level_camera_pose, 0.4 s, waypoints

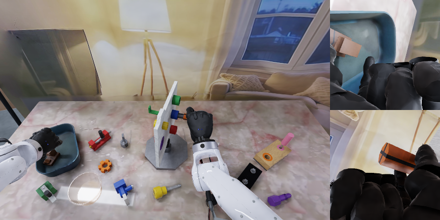R 105 515 475, -31 60 73, -24 70 -68, 21, tips -12 -133 178, -12 -169 182, -18 -134 104, -4 -136 98, 14 -135 95. L -488 635 412, -33 94 7, 21 0 98, 48, tips -2 123 199, 2 183 187, 1 131 108, 14 131 99, 30 132 94. Camera 720, 0 71 71, 100 0 0
R526629369469560573476570432021t500500500i500500500m500500500r500500500l500500500 L378659353467594507521500598048t500500500i500500500m500500500r500500500l500500500

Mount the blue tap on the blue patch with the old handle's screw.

R526629369469560573476570432000i500499500 L411654334468593519549499587050t501500500
